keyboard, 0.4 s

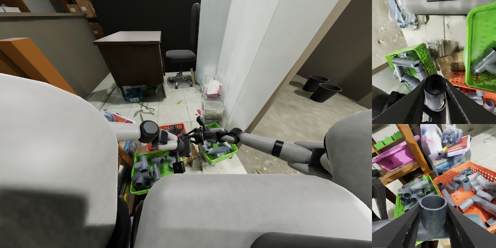R 11 482 357, -97 25 2, 12 36 92, 38. L 12 484 255, 43 89 11, -90 44 1, 29. Base. Camera 700, 1 72 69, 100 -1 0

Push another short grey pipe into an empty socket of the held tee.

R> x38 L> f5 w6 x29
